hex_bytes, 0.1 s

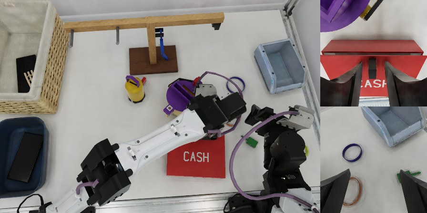R 329 709 226, 26 24 94, 94 15 -30, 80. L 109 736 169, 1 96 26, 100 0 -3, 34. Camera 811, -1 94 33, 100 1 0

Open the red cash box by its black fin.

8008008008008008000008007FB7FF80080080094E
